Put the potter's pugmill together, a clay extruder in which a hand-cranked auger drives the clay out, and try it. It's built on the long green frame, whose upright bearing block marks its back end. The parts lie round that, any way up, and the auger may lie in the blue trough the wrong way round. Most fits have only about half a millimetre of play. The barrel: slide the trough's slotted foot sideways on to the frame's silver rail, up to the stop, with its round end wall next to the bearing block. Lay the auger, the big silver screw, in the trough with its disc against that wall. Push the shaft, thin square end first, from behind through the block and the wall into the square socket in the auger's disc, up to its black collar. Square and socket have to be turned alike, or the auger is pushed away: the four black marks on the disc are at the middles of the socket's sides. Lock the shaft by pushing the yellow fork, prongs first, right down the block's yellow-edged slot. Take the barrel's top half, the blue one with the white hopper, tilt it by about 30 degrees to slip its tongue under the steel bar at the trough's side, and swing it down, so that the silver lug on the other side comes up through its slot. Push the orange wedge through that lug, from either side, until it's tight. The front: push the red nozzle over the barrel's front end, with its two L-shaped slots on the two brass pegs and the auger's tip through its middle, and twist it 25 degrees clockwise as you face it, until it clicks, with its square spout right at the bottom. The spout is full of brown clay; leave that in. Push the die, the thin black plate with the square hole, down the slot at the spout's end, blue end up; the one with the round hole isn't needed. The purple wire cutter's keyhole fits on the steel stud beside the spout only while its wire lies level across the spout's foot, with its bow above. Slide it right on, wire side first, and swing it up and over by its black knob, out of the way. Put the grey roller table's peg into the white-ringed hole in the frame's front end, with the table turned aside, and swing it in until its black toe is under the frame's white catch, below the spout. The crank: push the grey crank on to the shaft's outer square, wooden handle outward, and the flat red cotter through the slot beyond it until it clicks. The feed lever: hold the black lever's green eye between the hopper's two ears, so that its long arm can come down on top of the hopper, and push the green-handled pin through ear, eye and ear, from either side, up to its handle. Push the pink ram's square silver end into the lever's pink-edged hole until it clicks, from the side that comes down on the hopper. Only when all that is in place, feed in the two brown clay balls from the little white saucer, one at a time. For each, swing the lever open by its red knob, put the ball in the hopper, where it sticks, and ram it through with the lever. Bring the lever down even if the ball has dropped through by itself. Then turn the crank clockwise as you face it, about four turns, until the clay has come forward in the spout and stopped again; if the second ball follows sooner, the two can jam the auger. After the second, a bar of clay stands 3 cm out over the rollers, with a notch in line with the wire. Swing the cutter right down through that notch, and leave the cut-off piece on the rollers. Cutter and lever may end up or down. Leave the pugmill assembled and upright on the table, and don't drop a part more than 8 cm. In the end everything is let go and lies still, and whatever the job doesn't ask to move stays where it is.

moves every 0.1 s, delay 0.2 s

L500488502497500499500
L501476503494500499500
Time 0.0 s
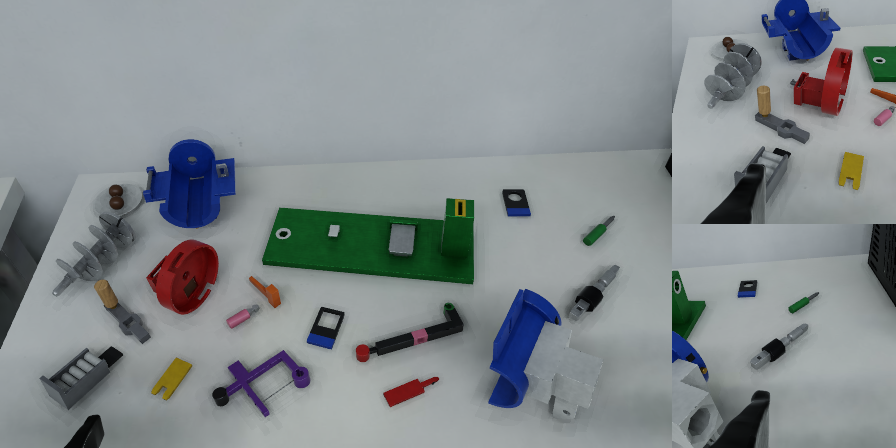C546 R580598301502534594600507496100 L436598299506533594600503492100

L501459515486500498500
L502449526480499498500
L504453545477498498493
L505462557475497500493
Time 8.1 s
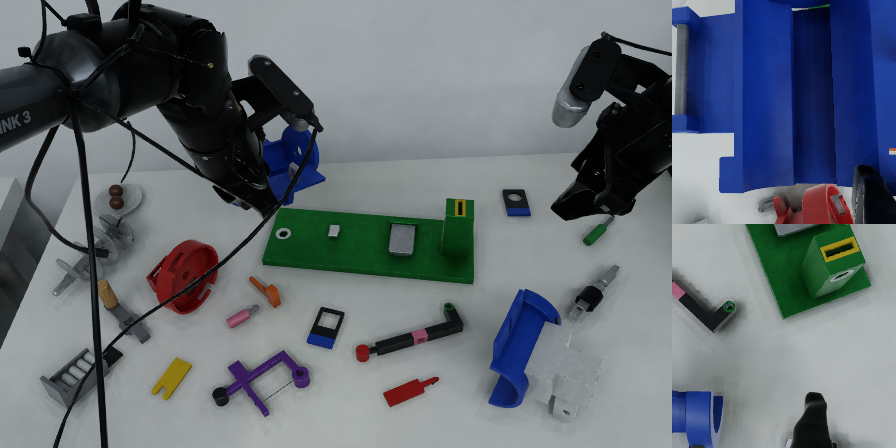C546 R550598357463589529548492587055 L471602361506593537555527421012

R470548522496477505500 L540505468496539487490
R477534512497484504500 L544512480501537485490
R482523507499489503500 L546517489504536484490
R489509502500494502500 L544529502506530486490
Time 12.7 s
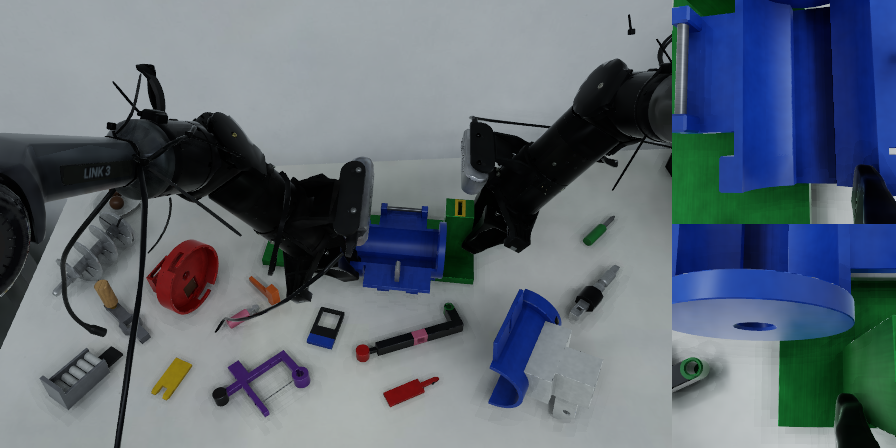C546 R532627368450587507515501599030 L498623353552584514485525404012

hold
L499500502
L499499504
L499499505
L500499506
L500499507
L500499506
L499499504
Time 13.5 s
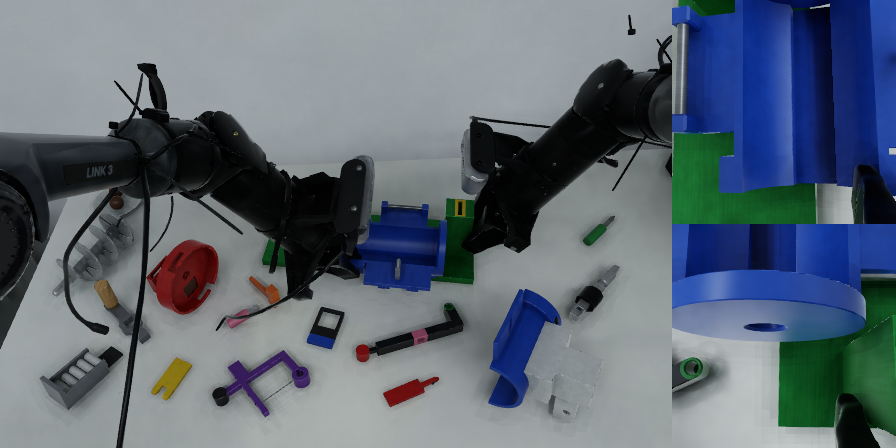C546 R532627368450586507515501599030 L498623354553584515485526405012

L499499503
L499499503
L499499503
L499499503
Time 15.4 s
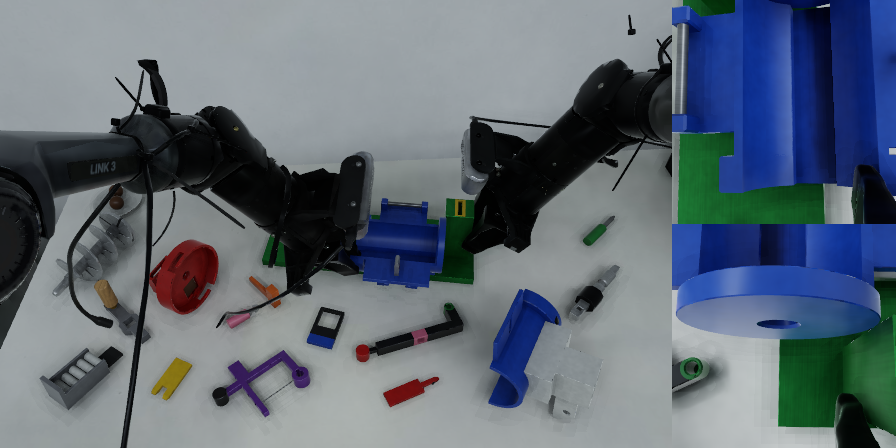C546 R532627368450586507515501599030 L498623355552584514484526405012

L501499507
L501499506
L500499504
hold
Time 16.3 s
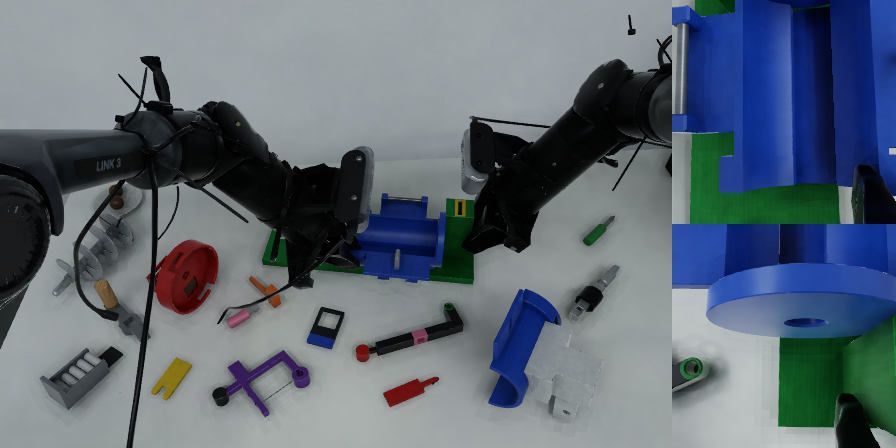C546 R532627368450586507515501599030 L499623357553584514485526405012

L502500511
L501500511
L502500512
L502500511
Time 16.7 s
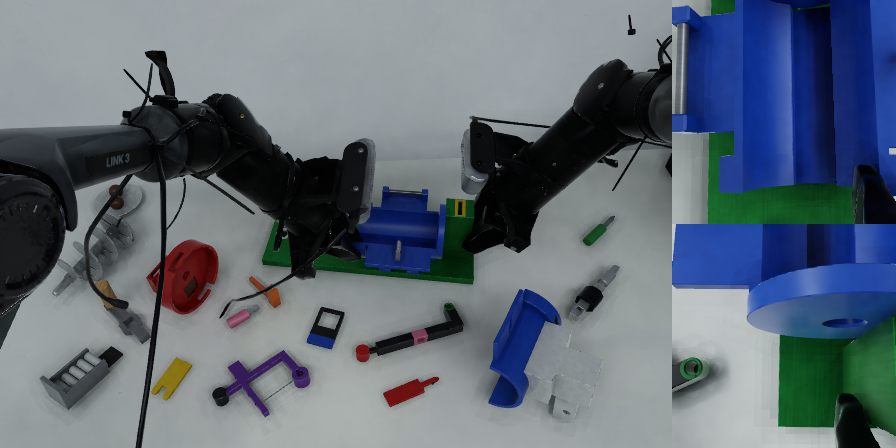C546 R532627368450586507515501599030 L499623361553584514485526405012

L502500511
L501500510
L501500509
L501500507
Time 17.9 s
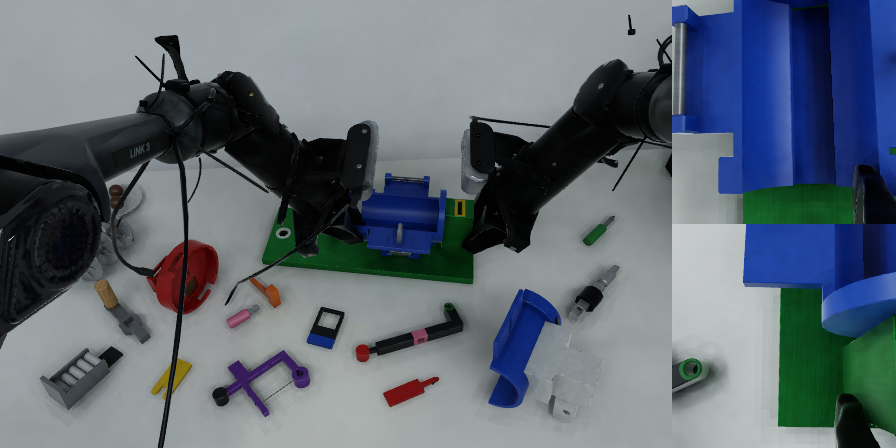C546 R532627368450586507516501599030 L500623367552585511483523404011

L502501507
L502501507
L502501506
L502501506
L502501506
L502501506
L502501506
L502501506
R500500501500500500516 L501500503501499499490
R500500501500500500516 L500500501500500500490
R503495500500500500514 L500500501501500500514
R507485502 L501500501501500500513
R511475503503501500500 L498496500500500500510
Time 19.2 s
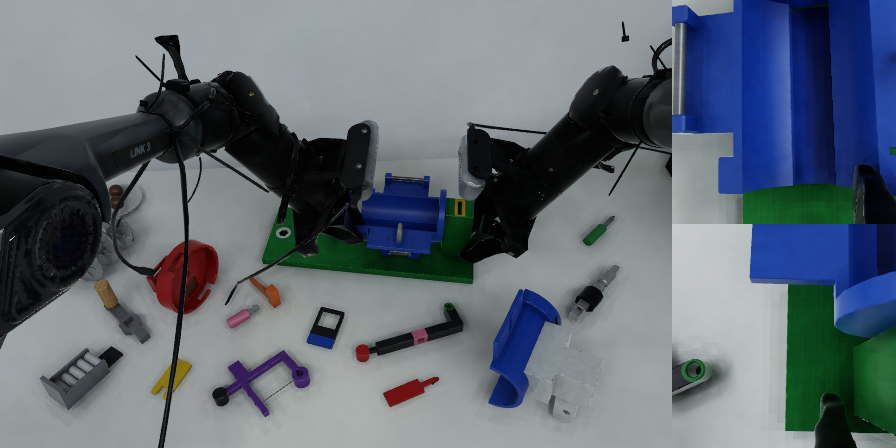C546 R532630367450587505515503599044 L500623367552585511483523404012

R513471502 L497494495
R514470502 L495492494
R512475503 L496493494
R509481503 L495490494
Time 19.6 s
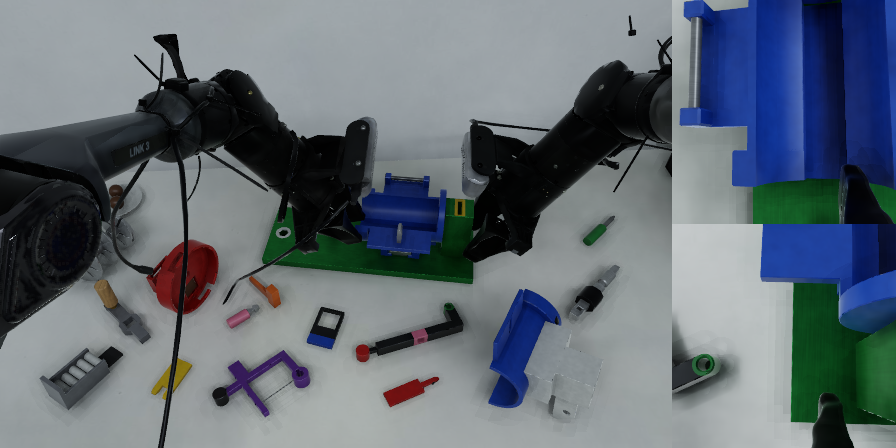C546 R533627367451587505515502599045 L500623368552584513484524404023

R506484503 L495488493
R505485504 L494487493
R505485504 L494486493
R504487504 L494487492
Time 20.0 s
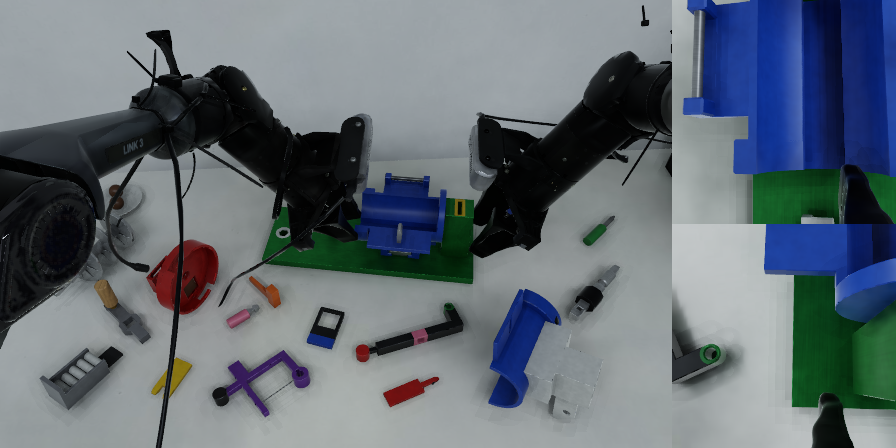C546 R534625367451587505515503599045 L498621368552584513485524404023

R503491504 L494488491
R501495503 L496492491
R500498502 L498496489498503500500
L500499488497503501500
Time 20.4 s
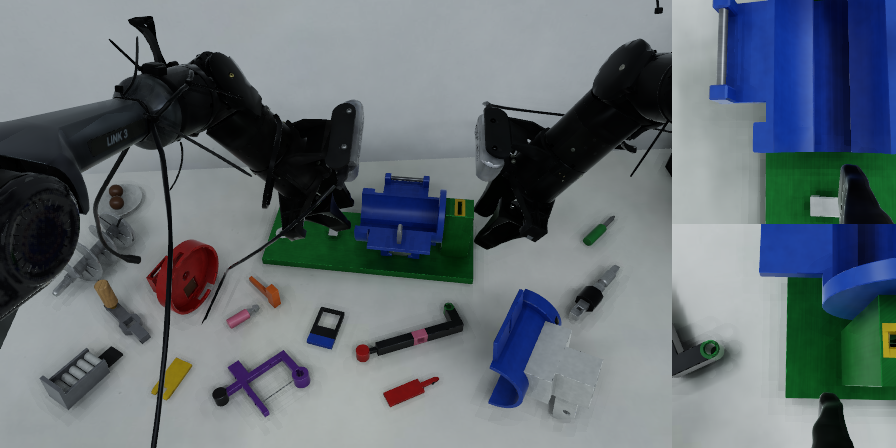C546 R535622367451587507515501599045 L496617369553584515486526404023

L500500488497503501500
L501500488497503501500
L501500487497503501500
L501500489497503501500
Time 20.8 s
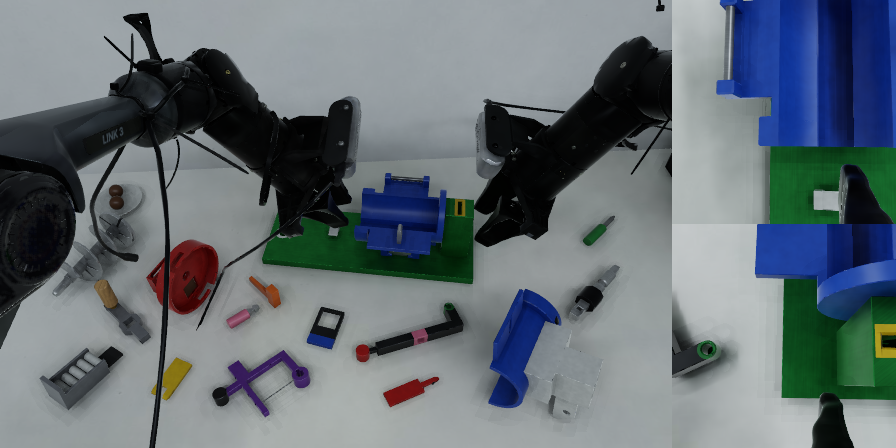C546 R535622368450587507515501599045 L496617370553584515486526405023

L500501492
L501501496
L501501498
hold
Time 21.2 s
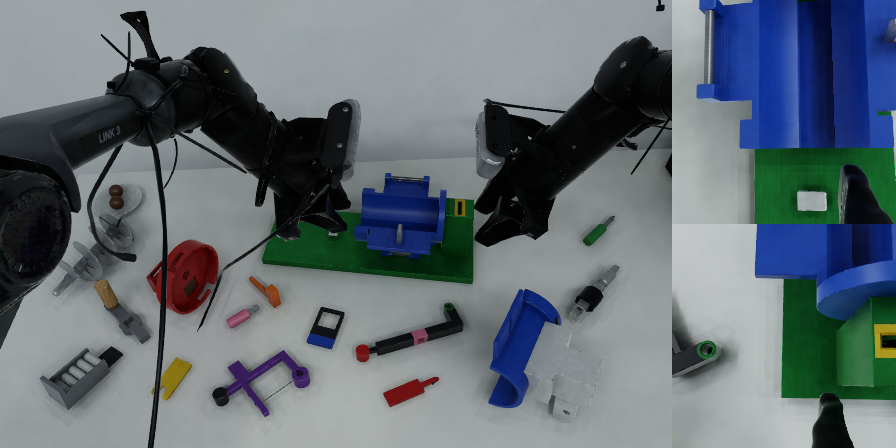C546 R535622368450587507515501599045 L495617367552584512484524404023

hold
L490497500498494502500
L478495500496487504500
L455487501497475509500
L437481503500466513500
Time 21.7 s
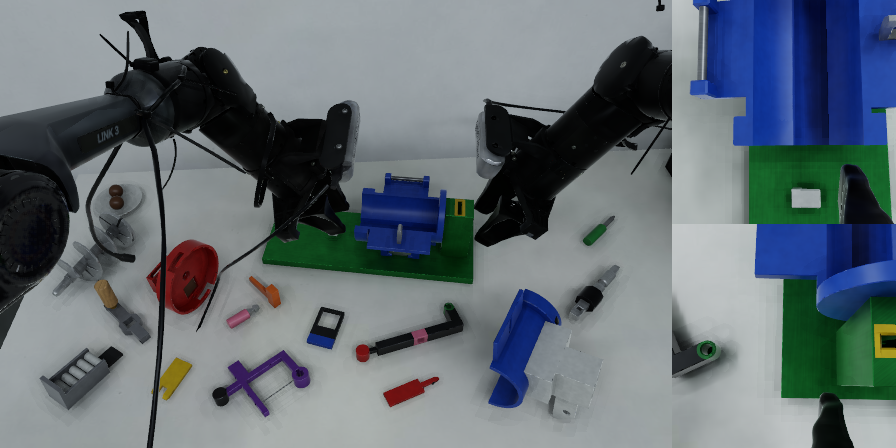C546 R535622368450587507515501599045 L494616366551585512486522403023

L424476506506462514500
L419475508511462514500
L419477506514464512500
L419479504516466510500
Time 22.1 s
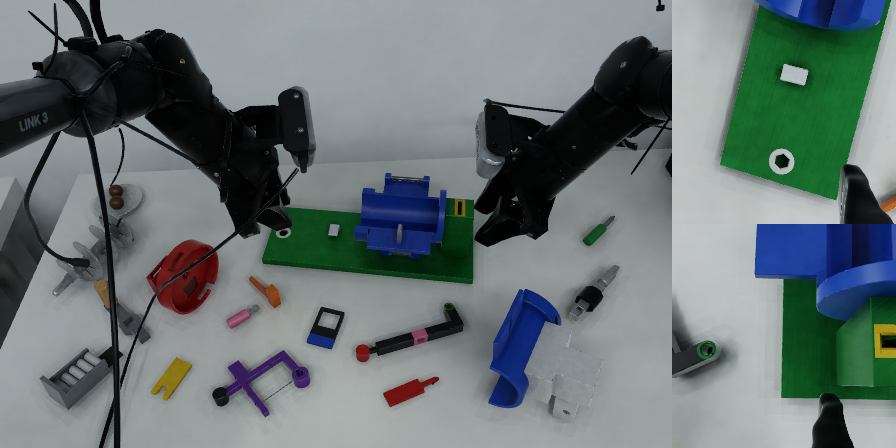C546 R535622368450587507515501599045 L476610364532591525514521403023

L418482502518467508500
L418483501520469507500
L419485499522470506500
L419486498523471505500
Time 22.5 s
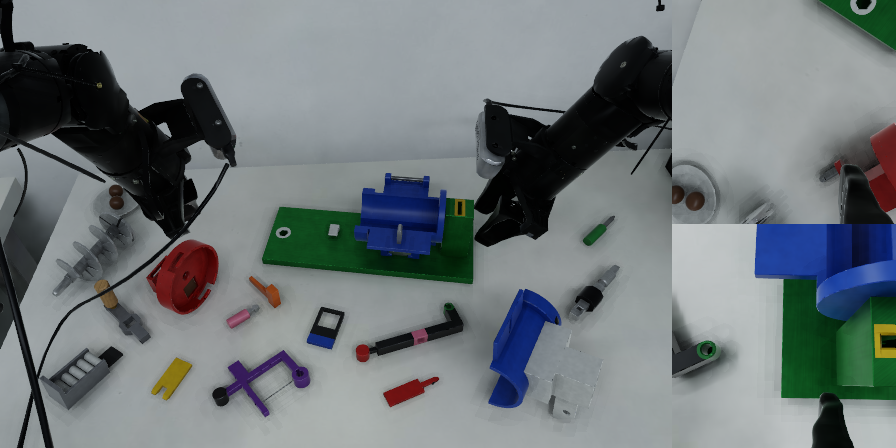C546 R535622368450587507515501599045 L449604363507588546544539419023

L425496490524474496500
L430504483525477489500
L442512482525479486500
L463509489519487485500
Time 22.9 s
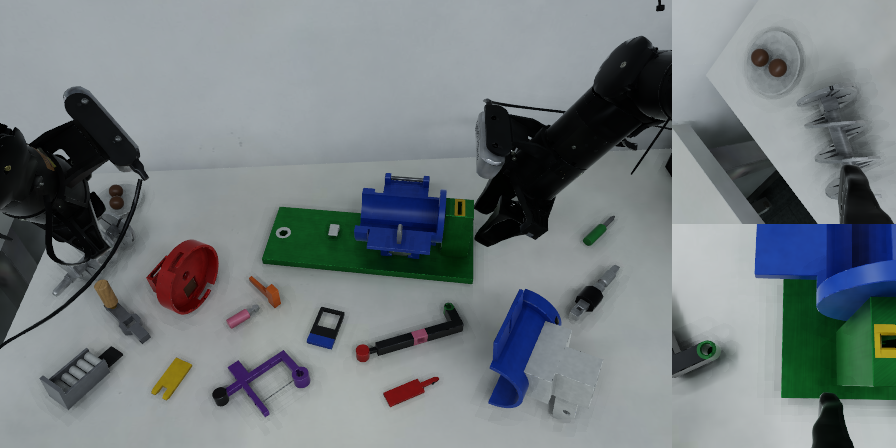C546 R535622368450587507515501599045 L423602358486576563564556447023

L465512489519488480500
L480521490514495474500
L495533488509501467500
L511542492501508469500
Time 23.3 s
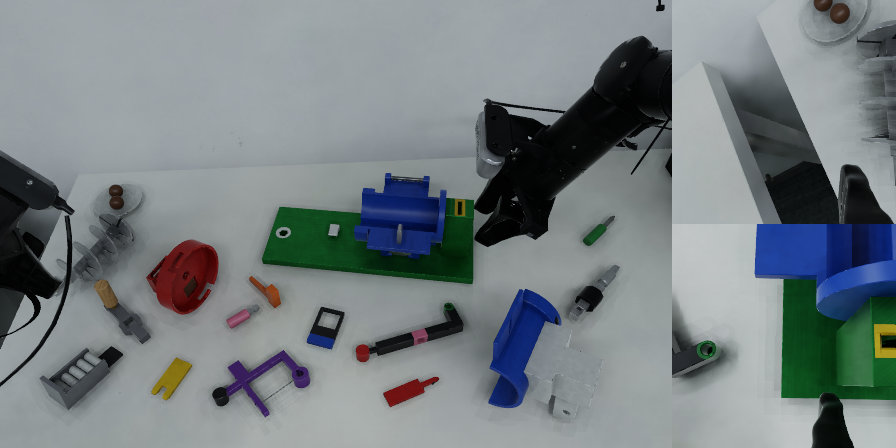C546 R535622368450587507515501599045 L408607352483564575580553473023

L515543495495511475500
L509534500494511488500
L501525505495509497500
L497511508498505501500
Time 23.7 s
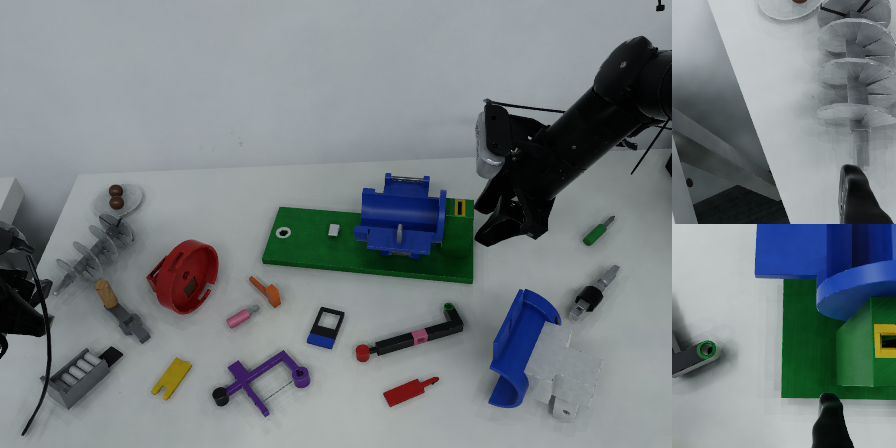C546 R535622368450587507515501599045 L409621348506566575591527468023

L497504508
L498501505
L498501504
L498501504
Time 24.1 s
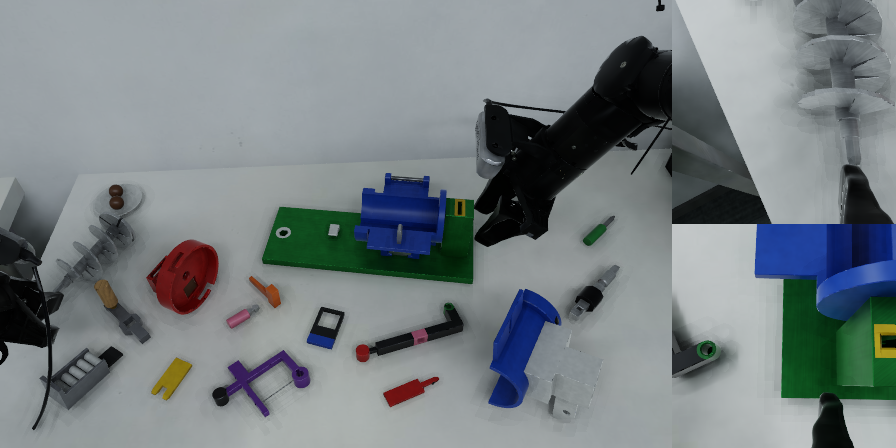C546 R535622368450587507515501599045 L410625349511569572589526462023

L498501504
L498500503
L499499502
hold
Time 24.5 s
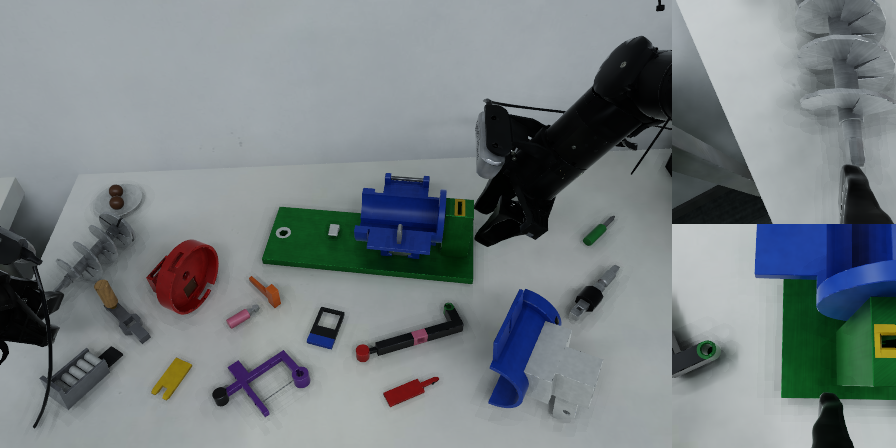C546 R535622368450587507515501599045 L409625349511569572589526462023

hold
hold
hold
hold
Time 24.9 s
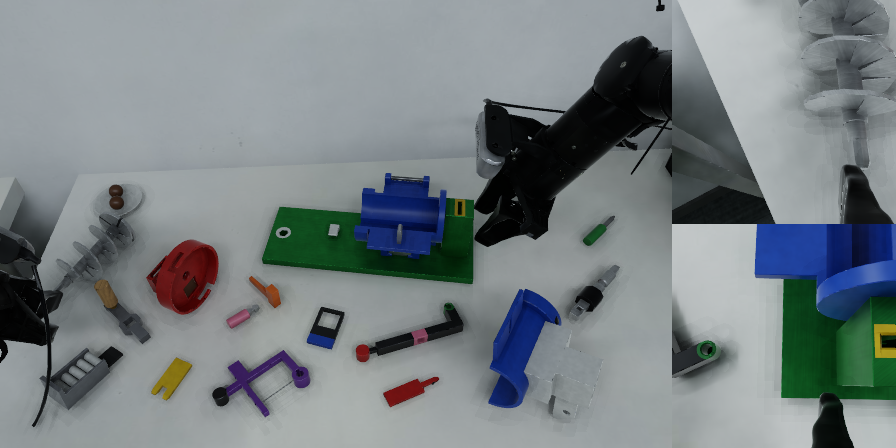C546 R535622368450587507515501599045 L409625349511568572589526462023

hold
L501505507
L502510512
L501509511
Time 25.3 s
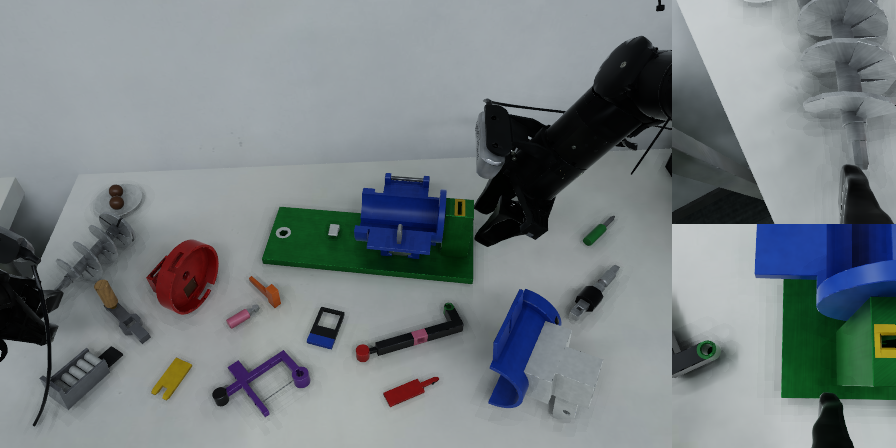C546 R535622368450587507515501599045 L409625350511568572589526462023

L502508511501499498500
L502507511
L503507512
L503505511
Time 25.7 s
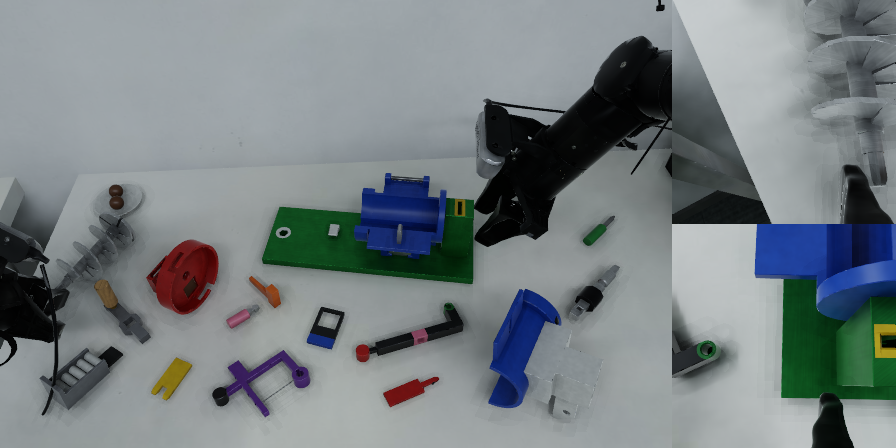C546 R535622368450587507515501599045 L409629353512568572589525461023

L503504509
L503504508
L503505508
L503505508
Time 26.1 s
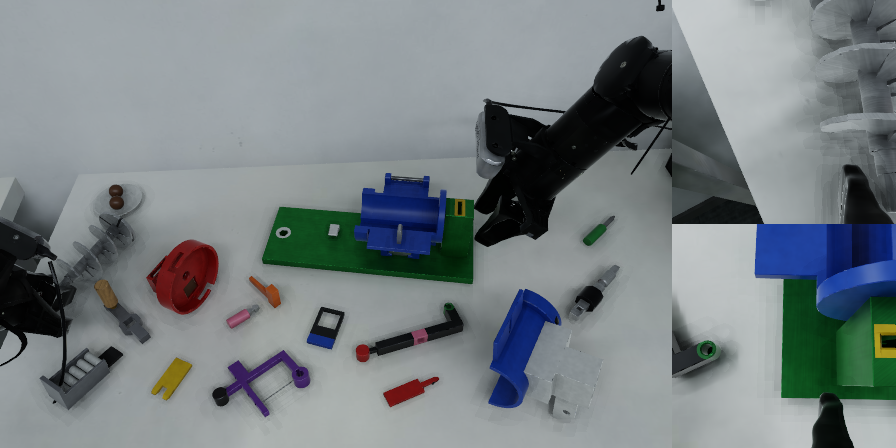C546 R535622368450587507515501599045 L409631355512568572589525462023

L503503506
L503500504
L503499503
L503499502
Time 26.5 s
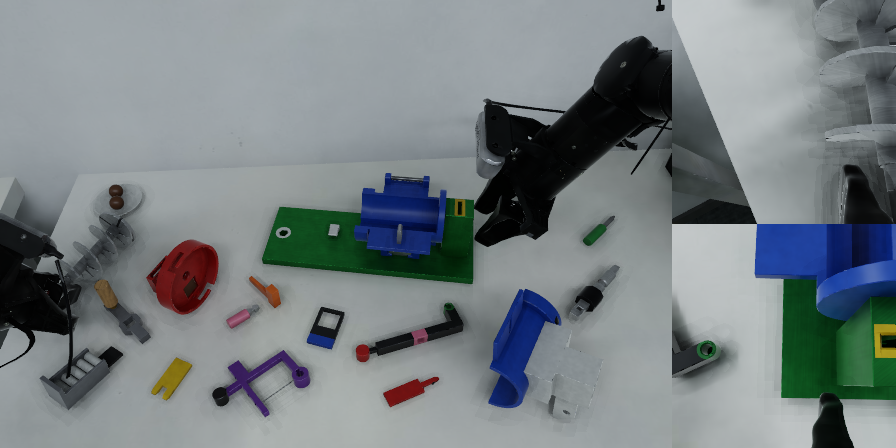C546 R535622368450587507515501599045 L409633357512568572589525462023

L502499502
L502499502
hold
hold
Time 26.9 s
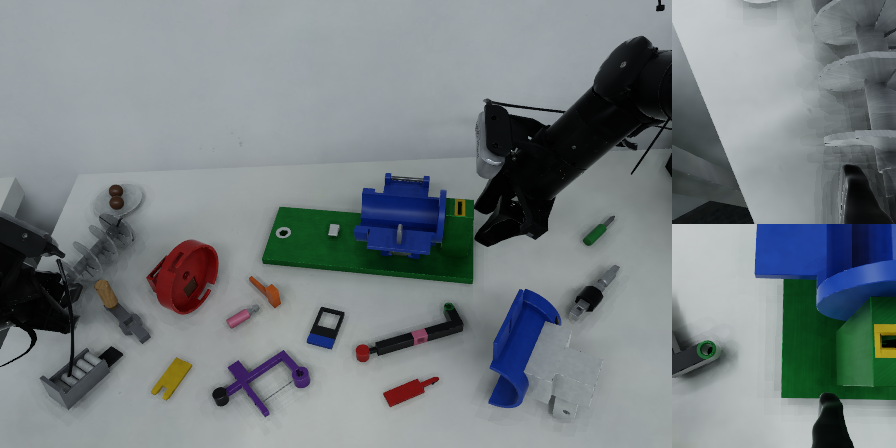C546 R535622368450587507515501599045 L410632358512568572589525462023

hold
L500500500499499499477
L500500500499499499477
L499501499499500499488
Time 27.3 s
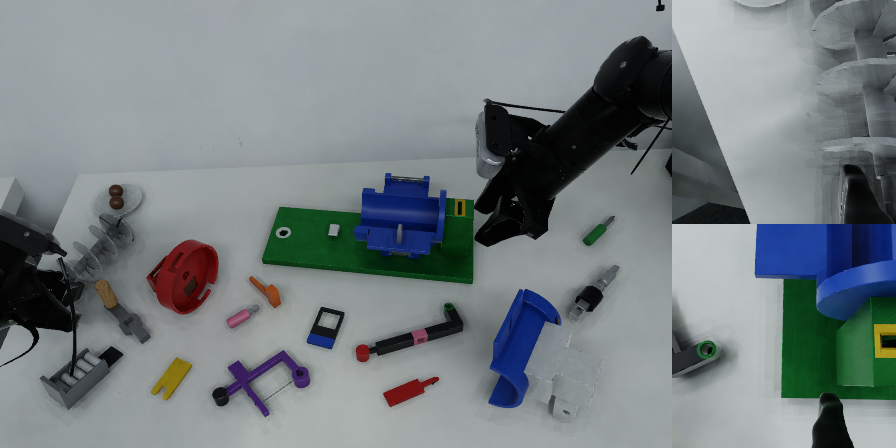C546 R535622368450587507515501599045 L410632358512568573589525462018

L499500499500501500488
L500500499500501501488
hold
hold
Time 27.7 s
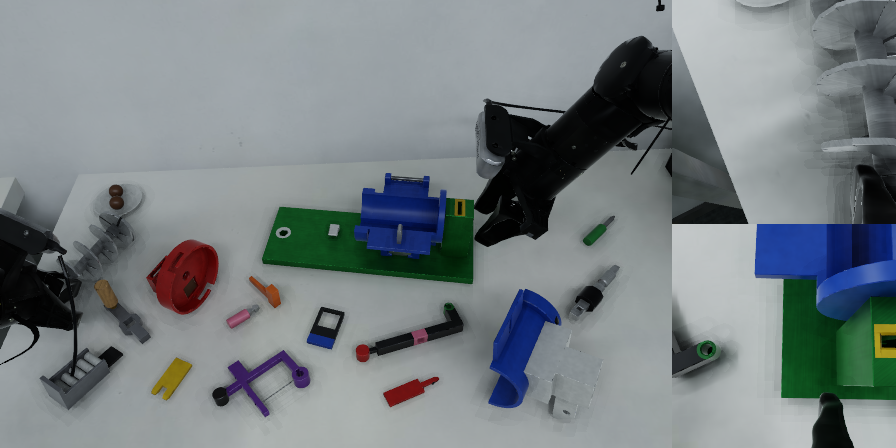C546 R535622368450587507515501599045 L410632358513568572590524462012

hold
hold
L499501499500500500525
L500501499500500500525
L500500499500500500519
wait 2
